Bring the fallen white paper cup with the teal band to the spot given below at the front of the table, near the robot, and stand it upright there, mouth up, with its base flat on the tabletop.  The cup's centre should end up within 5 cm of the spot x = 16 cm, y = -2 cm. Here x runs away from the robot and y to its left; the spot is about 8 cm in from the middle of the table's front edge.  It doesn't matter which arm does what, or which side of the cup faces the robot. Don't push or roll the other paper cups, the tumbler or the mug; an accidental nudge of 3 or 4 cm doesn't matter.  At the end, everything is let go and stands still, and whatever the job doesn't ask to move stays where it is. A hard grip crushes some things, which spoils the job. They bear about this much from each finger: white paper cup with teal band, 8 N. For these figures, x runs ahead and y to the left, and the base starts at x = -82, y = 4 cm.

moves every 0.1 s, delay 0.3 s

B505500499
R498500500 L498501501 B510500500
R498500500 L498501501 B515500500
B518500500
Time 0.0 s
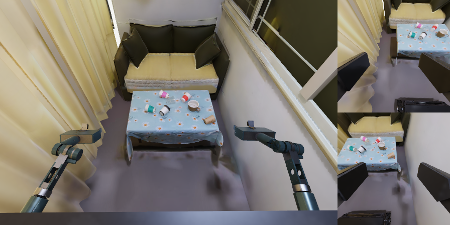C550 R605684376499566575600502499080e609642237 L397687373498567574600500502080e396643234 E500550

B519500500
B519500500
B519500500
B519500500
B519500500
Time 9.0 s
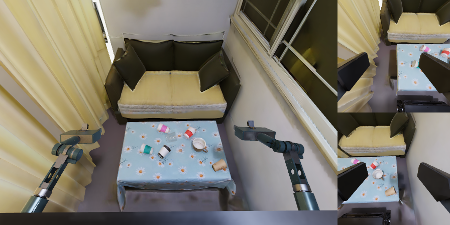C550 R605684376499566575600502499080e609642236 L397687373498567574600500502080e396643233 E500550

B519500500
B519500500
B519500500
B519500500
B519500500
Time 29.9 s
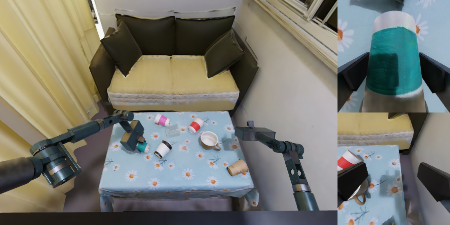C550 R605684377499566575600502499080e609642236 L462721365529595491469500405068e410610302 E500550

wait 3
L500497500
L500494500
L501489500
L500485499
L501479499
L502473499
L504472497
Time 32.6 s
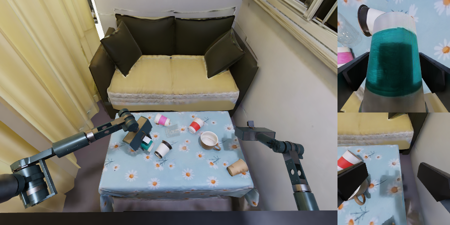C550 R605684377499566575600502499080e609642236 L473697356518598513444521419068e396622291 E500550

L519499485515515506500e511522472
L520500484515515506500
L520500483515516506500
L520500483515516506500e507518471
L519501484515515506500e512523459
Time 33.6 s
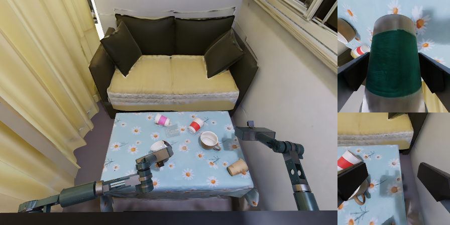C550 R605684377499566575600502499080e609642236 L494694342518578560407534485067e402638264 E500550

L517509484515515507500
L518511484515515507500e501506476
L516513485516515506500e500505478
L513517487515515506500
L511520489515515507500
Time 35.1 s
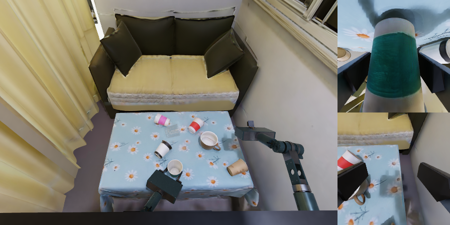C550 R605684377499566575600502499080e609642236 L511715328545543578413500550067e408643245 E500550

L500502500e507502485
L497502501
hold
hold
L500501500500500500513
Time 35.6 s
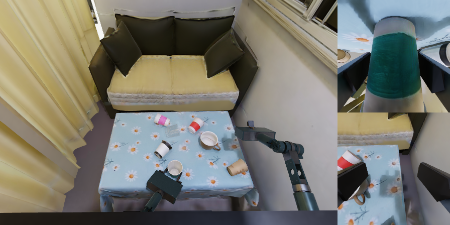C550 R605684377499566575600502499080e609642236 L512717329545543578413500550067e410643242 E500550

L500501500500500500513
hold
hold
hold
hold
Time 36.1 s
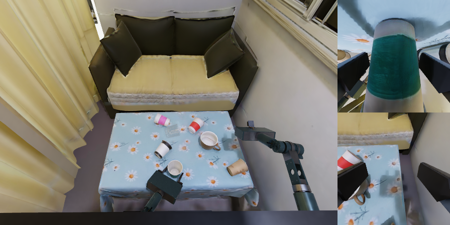C550 R605684377499566575600502499080e609642236 L511717328545543578413500550080e409643241 E500550

L495496493
L491490486
L487482477
L484475471e483500447
L485469473e487497443
L485468476
L491472482
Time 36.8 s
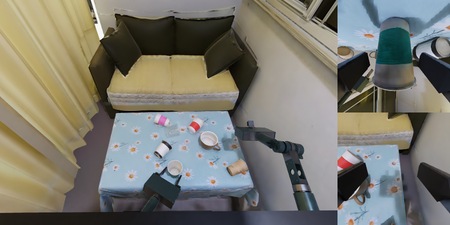C550 R605684377499566575600502499080e609642236 L508710322545543578413500550080e404644233 E500550

L493479487
L497489494
L499498498e504499492
Le504499494
hold
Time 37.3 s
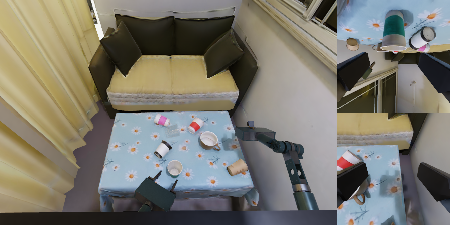C550 R605684377499566575600502499080e609642236 L502695312545543578413501550080e399642212 E500550

hold
hold
hold
hold
hold
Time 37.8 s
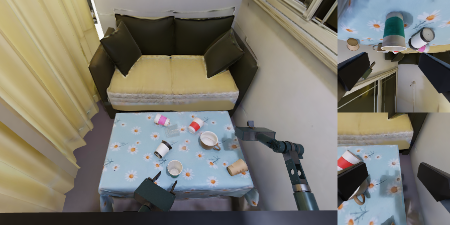C550 R605684377499566575600502499080e609642236 L502696312545543578413501550080e400641210 E500550

hold
hold
hold
hold
hold
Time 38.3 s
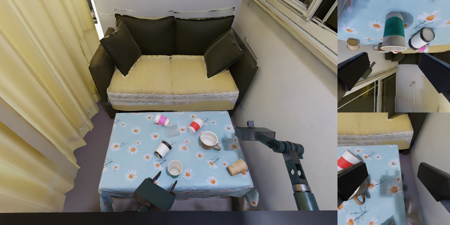C550 R605684377499566575600502499080e609642236 L502696312545543578413501550080e400641210 E500550

hold
hold
hold
hold
hold
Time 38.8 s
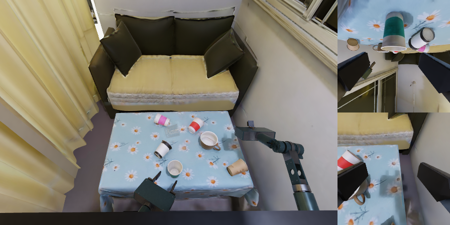C550 R605684377499566575600502499080e609642236 L502696312545543578413501550080e400641210 E500550

done
